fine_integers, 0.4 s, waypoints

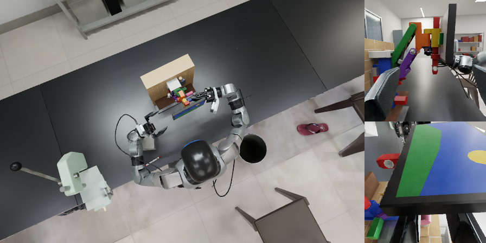R 287 -99 260, 20 98 -1, 4 0 100, 24. L 263 73 227, 7 -91 42, -100 -9 -2, 82. Camera 17 69 1189, 20 -8 -98, -41 -91 -1
28741,-9916,25981,2520,21358,21289,2362,26336,7269,22689,9245,-8703,14693,8172

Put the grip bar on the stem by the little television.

28911,-10750,26056,2549,21355,21290,2415,26343,7248,22669,9245,-8704,14694,8202
